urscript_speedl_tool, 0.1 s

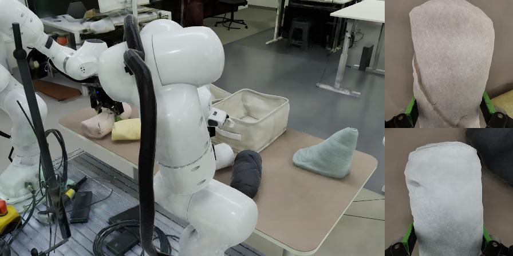R 33 696 1047, 12 99 6, 46 0 -89, 87. L -353 699 1378, 3 100 6, 89 0 -46, 87. Camera 732, 0 47 88, 100 0 0

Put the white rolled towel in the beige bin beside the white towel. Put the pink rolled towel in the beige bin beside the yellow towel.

speedl(in_tool([0.000, 0.000, 0.000, 0.00, 0.00, 0.00]), a=5) # right
rq_move(12) # right
speedl(in_tool([0.000, 0.000, 0.000, 0.00, 0.00, 0.00]), a=5) # left
rq_move(11) # left
